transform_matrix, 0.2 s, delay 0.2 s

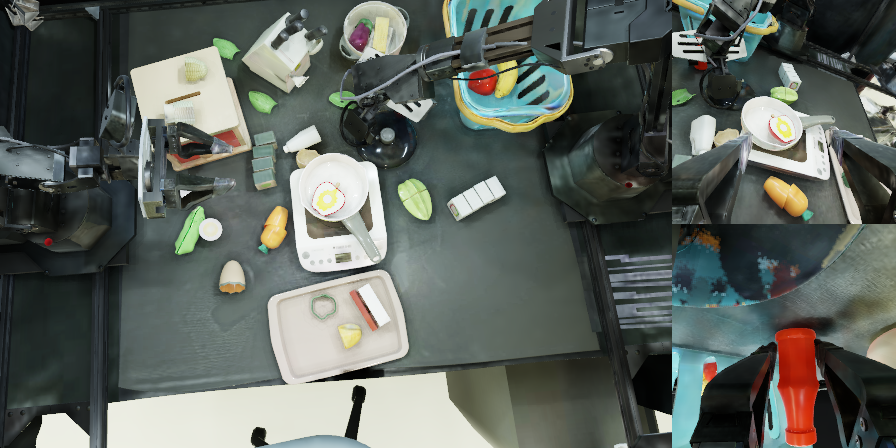R 199 -156 17, 36 -48 -80, 78 62 -3, 28. L 5 163 187, 2 -98 -21, -92 -10 38, 60. Camera -219 24 783, 21 -1 -98, -9 -100 -1
right matrix: -0.510 0.783 0.355 0.199 0.618 0.621 -0.481 -0.156 -0.598 -0.026 -0.801 0.017; gripper: 0.028
left matrix: 0.393 -0.919 0.019 0.005 -0.188 -0.100 -0.977 0.163 0.900 0.380 -0.212 0.187; gripper: 0.060

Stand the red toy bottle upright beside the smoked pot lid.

right matrix: -0.515 0.781 0.353 0.194 0.626 0.624 -0.468 -0.148 -0.586 -0.020 -0.810 0.019; gripper: 0.026
left matrix: 0.393 -0.919 0.019 0.005 -0.186 -0.100 -0.977 0.163 0.901 0.380 -0.210 0.187
